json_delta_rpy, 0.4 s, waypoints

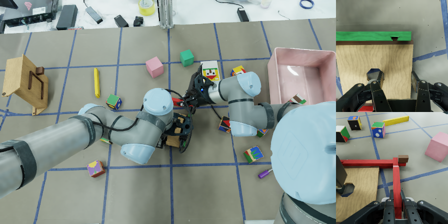R 567 -49 34, 19 68 -71, 96 -27 0, 15. L 424 17 16, 0 -1 -100, -96 27 0, 56. Camera 177 -20 801, 41 3 -91, -2 -100 -4

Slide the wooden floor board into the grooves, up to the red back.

{"right": {"position": {"x": -0.1, "y": 0.1, "z": 0.1}, "rotation": {"roll": 0.0, "pitch": 0.0, "yaw": 0.1}, "grip": 0.00}, "left": {"position": {"x": 15.7, "y": -4.8, "z": 0.3}, "rotation": {"roll": 0.2, "pitch": 0.0, "yaw": -0.1}, "grip": 0.18}}
